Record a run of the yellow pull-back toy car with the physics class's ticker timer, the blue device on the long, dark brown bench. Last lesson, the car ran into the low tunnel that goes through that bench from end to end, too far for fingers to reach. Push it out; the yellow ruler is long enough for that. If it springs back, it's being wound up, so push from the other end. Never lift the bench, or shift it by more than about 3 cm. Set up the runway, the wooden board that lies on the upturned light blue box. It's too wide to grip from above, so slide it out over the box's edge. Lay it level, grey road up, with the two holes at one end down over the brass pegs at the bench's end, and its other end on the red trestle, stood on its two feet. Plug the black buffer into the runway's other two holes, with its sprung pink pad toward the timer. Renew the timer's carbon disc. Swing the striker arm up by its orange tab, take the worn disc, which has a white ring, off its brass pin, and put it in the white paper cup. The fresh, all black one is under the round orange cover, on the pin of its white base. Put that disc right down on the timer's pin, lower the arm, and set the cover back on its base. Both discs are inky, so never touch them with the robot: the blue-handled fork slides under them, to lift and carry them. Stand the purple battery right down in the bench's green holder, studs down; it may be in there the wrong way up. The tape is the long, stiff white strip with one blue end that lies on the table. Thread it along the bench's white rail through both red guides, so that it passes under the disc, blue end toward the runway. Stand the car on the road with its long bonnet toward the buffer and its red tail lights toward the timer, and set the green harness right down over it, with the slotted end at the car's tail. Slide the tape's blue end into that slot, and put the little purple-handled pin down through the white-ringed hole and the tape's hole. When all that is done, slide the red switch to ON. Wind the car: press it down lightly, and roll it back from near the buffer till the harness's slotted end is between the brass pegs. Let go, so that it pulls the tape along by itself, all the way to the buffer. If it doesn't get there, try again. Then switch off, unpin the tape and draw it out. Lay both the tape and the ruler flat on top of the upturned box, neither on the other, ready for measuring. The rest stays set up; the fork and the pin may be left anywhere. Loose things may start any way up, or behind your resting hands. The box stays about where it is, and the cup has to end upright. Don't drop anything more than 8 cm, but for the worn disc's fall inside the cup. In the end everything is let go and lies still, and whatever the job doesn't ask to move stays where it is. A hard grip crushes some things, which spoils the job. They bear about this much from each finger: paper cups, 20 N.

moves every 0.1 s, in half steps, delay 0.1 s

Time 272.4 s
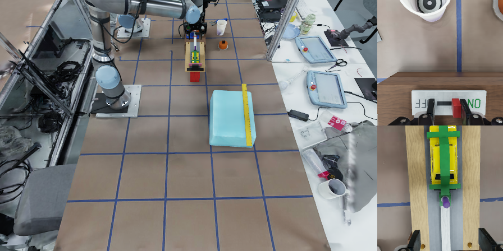C561 R510708526500600500400500502072 L525724595500600500498500400034

L500504528
L500502524
L500502520
L500500514
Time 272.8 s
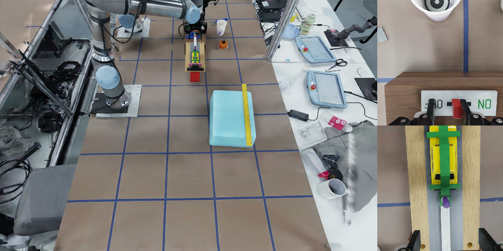C561 R510708526500600500400500502072 L525725598500600499498499400034

L500500508
L500500504
hold
hold
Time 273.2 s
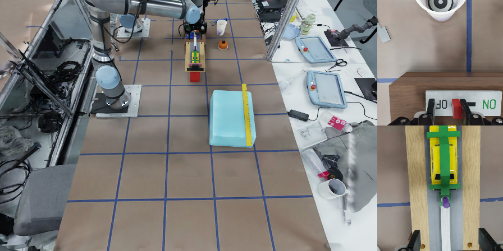C561 R510708526500600500400500502072 L525725599500600499498499400034

hold
L500498500
L500494498
L500482494
L500470488
L500454484
L500442478
L500442480
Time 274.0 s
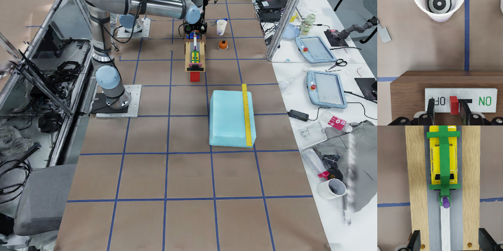C561 R510708526500600500400500502072 L525722599500600499498499400034

L500444480
L500458486
L500470490
L500482492
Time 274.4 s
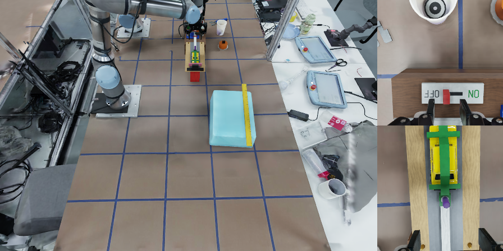C561 R510708526500600500400500502072 L525715597500600499498499400034

L500490496
L500494496
L500496498
hold
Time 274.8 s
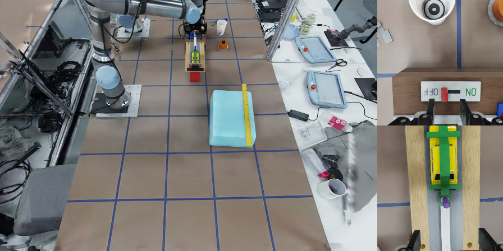C561 R510708526500600500400500502072 L525714596500600499498499400034

hold
hold
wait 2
R498496500494496500462 L494498510500498500540
R496492498488492498462 L488494522500496500540
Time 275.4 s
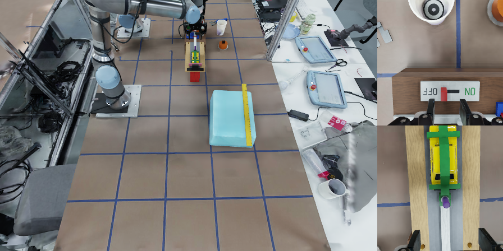C561 R510708526500600500400500502072 L525713596500600499498499400034

R490482496472480496462 L473482554500488500540
R484474496460470493490 L457472583500480502540
R480474496440456489472 L440458619500472502537
R478478496428444483487 L424446647500464502520
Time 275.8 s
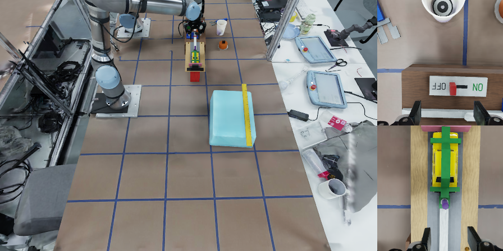C561 R509706525502600491400502495041 L523711601500600500502500400070

R480496500420438481500 L412438669500460502514
R484510504418436479500 L405434683500456500513
R490522508428442481500 L401432691500454500500
R494528510438450483500 L399430694500454500500
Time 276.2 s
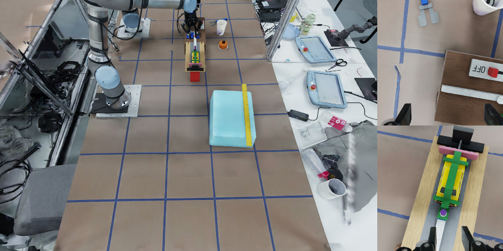C561 R507705525515592462405503470034 L513704620500600500518500402087

R498524510456464487500 L397430696500454500500
R498520508470476490500 L397428696500454500500
R498514506482486494500 L397428696500452500500
R498510504490492498500 L397428696500452500500
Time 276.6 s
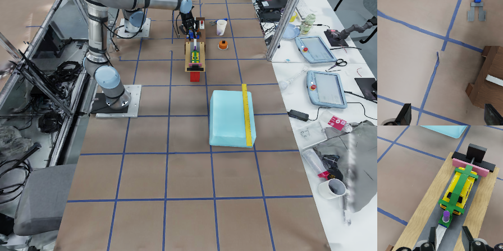C561 R507708526527581448411501454034 L501695644500600500536500407087

R498506502494496500500 L403430685500454500500
R498504500 L409434675500458500500
L422444647500464500500
L436454621500470500500
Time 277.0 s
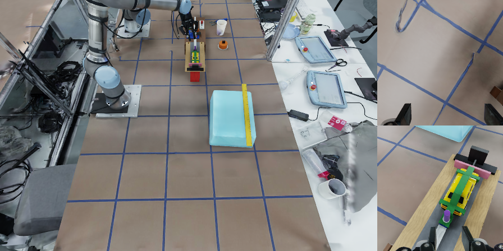C561 R506709526529579446412500452034 L490687667500600500553500416087

L455468585500480500500
L471480554500486500500
L484488532500492500500
L492494516
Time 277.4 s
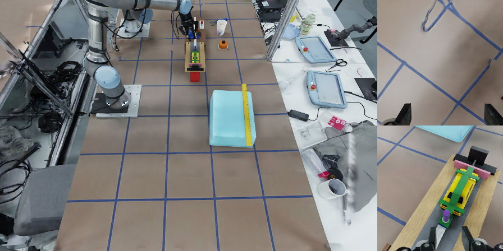C561 R506709526529579446412499452034 L484682678500600500562500421087

L496498508
L498500504
hold
hold
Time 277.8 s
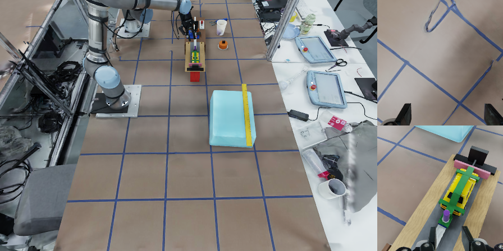C561 R506709526529579446412499452034 L483682680500600500563500422087

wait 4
R502504498
R504508494
R508520488
R512532480
R516542472
R517550466
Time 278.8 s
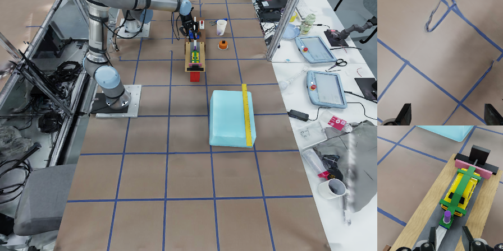C561 R507711525529579446412500452034 L483682680500600500563500422087

R517548466
R516546468
R512536474
R510528480
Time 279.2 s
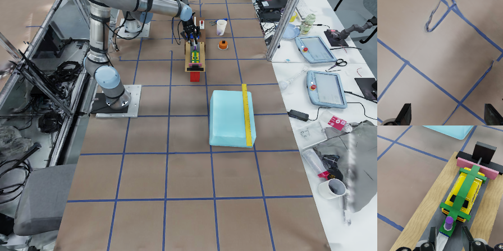C561 R509716522529579446412500452034 L483682680500600500563500422087

R506518486
R504512490
R502508494500500500466
R502506494500500500466
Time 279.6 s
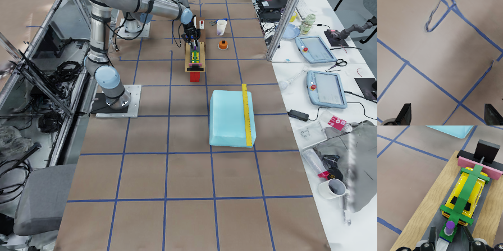C561 R510718520529579446412500452034 L483682680500600500563500422087

R500504496500500500466
R500504496
R500502498500500500476
R500500498500500500490
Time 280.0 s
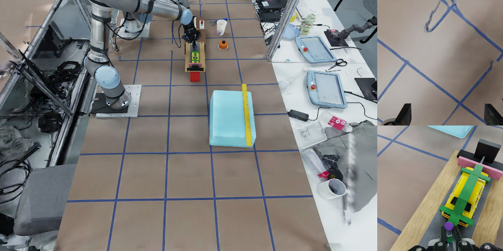C561 R510719519529579446412500452009 L483682680500600500563500422087

R500500500500500500492
R500500500500500500492
R500498500500500500492
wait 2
R500496500
R500490500
R500484500
R500476500
R502470502
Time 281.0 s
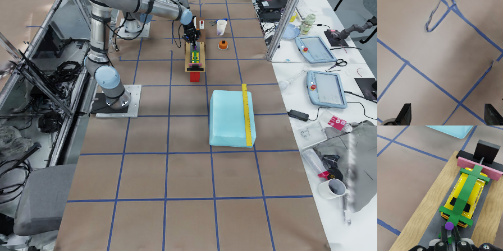C561 R510719519529579446412500452009 L483682680500600500563500422087

R502468502
R502468502
R500474502
R500480502
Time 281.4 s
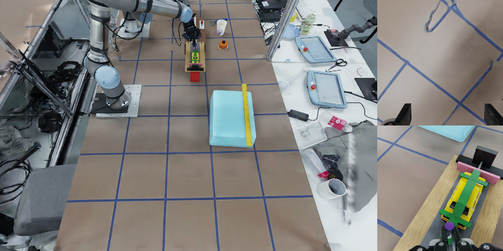C561 R510715519529579446412500452009 L483682680500600500563500422087

R500488502
R500492502
R500496502
hold
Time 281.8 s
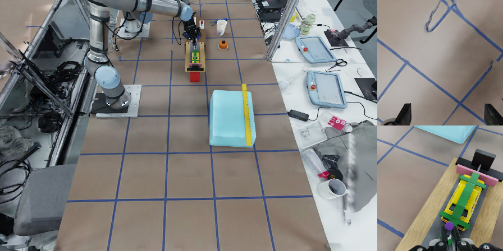C561 R510713519529579446412499452009 L483682680500600500563500422087

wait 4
R490496506506500502492
R482492510514502504492
R460488523530508508492
R438488533546512511492
R415488547568518519492
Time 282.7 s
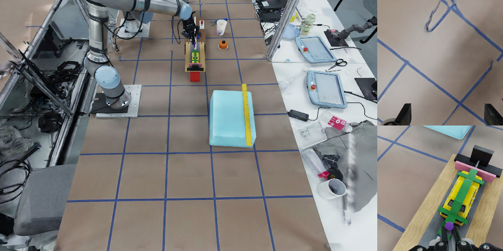C561 R508712521528582450412501453009 L483682680500600500563500422087

R397490560586522523492
R387500568600526527492
R383508574608526528492
R385526574612528530492
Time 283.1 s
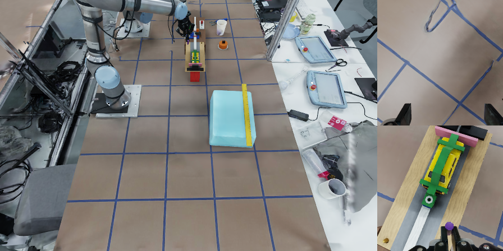C561 R496711527517596478408508462009 L483682680500600500563500422087

R389538572614528530492
R397556568614528530492
R403568561614528528492
R415584553608526526492
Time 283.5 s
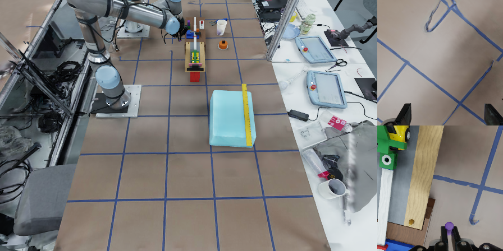C561 R483716536504597524403510478009 L483682680500600500563500422087

R423594547602526526492
R435604537588522523492
R444612529574518521492
R456608519558514515492
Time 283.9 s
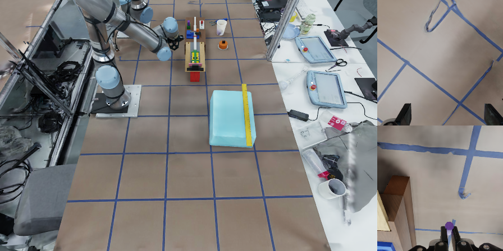C561 R474728543500579562400506492009 L483682680500600500563500422087

R466604512544510511492
R476590506528508508492
R484576502518506506492
R490558500510504504492
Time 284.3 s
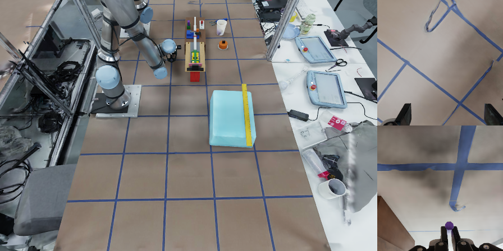C561 R470740545499564577400502498009 L483682680500600500563500422087

R494544498506502502492
R496530498
R498520498
R498512498
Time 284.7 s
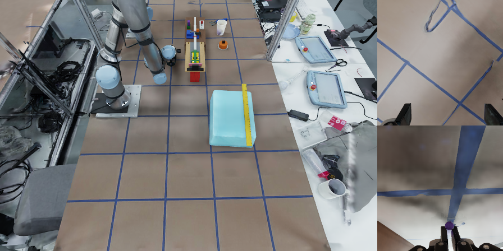C561 R469746545500562579400501499009 L483682680500600500563500422087

R498508498
R498504498
R500504498
hold
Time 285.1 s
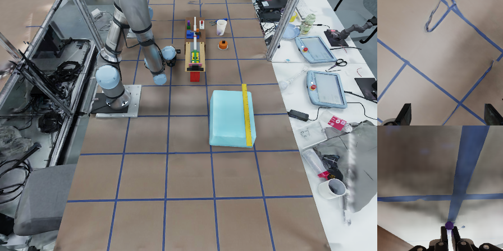C561 R469747545500561579400501499009 L483682680500600500563500422087

hold
hold
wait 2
R500500500500500500520
R498498500500500500520
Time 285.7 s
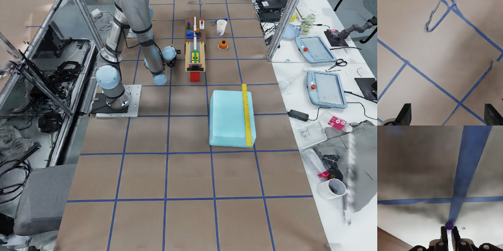C561 R469747545500561579400500499009 L483682680500600500563500422087

R498498500500500500520
R500498500500500500520
R500494496500500500514
R500490490
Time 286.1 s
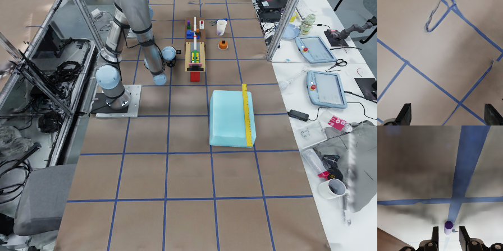C561 R469747545499561579400500499028 L483682680500600500563500422087

R502484480
R502478472
R502474468
R502474466
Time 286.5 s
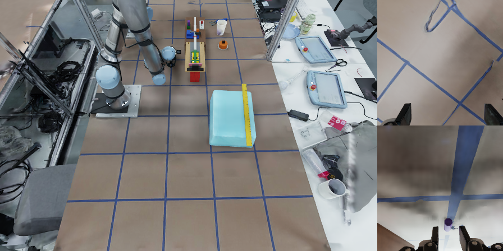C561 R469745543499561579400500499029 L483682680500600500563500422087

R500478474
R500484482
R500490490
R500496494
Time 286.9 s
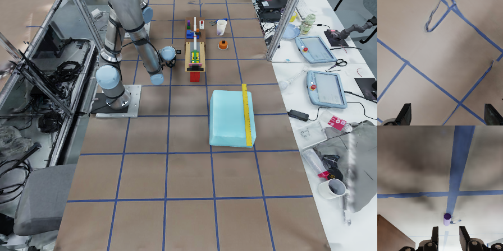C561 R469743540499561579400500499029 L483682680500600500563500422087

hold
hold
hold
hold
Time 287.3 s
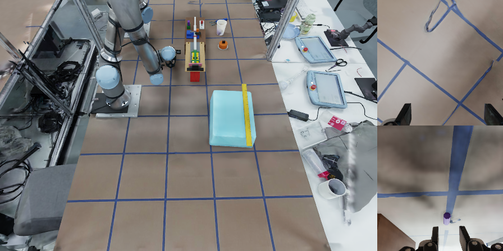C561 R469742539499561579400500499029 L483682680500600500563500422087

hold
R500486500
R500472500
R500436500
R500404502
R502364504498500502500
R506332506
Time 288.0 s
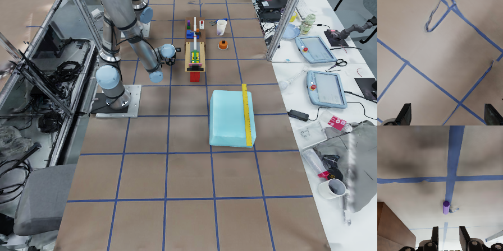C561 R469736539499561579400500499029 L483682680500600500563500422087

R520326524490500504500
R535328539482498504500
R563356569468498506500
R587380595458498507500
